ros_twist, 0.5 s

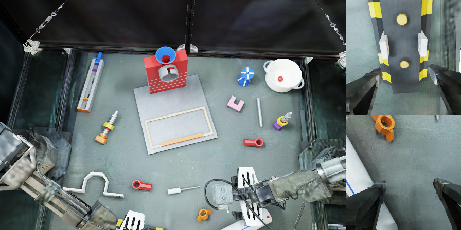R -105 -147 69, -5 31 -95, 100 8 -2, 60. L -225 141 61, 0 0 -100, -99 17 0, 60. Camera -180 24 943, 36 2 -93, 5 -100 0

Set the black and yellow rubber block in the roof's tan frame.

right_twist: {linear: {x: 0.000, y: 0.000, z: 0.000}, angular: {x: 0.00, y: 0.00, z: 0.00}}
right_gripper: {position: 0.060}
left_twist: {linear: {x: -0.002, y: -0.002, z: -0.029}, angular: {x: 0.00, y: 0.00, z: 0.00}}
left_gripper: {position: 0.060}
